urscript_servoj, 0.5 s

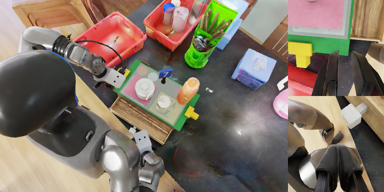R joints 50 -33 -5 -42 3 21 53, 44 -128 62, 25 65 -72, 74 -61 -29, 0. L joints -90 54 -80 -32 -67 64 -13, 205 33 141, 6 -31 -95, -99 8 -9, 15. Camera -4 -202 809, 31 15 -94, 43 -90 -1
servoj([0.8764, -0.5774, -0.0881, -0.7311, 0.0487, 0.3665, 0.9172]) # right
rq_move(255) # right
servoj([-1.5703, 0.9450, -1.4012, -0.5643, -1.1675, 1.1182, -0.2252]) # left
rq_move(208) # left

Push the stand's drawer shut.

servoj([0.7737, -0.5130, 0.0610, -0.7146, 0.0006, 0.4985, 0.8499]) # right
rq_move(211) # left
